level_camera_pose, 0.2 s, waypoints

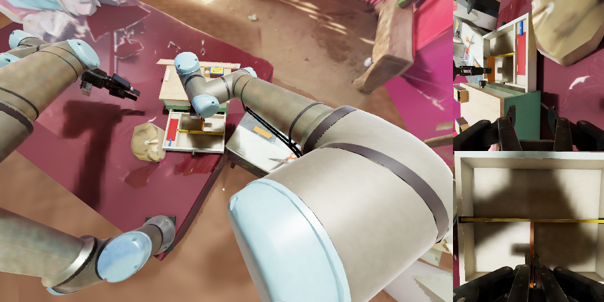R -113 601 370, 0 100 0, -100 0 5, 5. L -433 520 442, 71 71 -4, -71 71 3, 50. Camera 680, 2 95 30, 100 -2 0
R472650342500600500400500505005 L392630361571571496429571503050

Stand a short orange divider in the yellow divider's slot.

R472651342500600500400500506000 L392630361570571496429571503050
